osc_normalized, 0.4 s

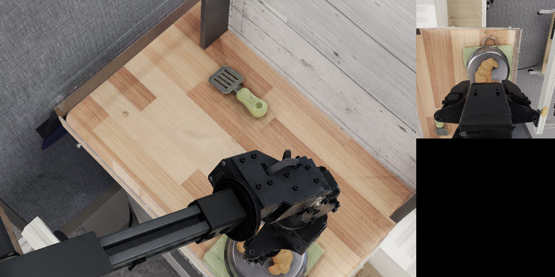R 251 -67 98, -3 1 -100, -100 -3 3, 48. Camera 97 -126 756, 25 26 -93, 72 -69 0

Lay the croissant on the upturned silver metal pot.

[0.010, -0.015, 0.131, -0.016, 0.002, 0.008, -0.99]
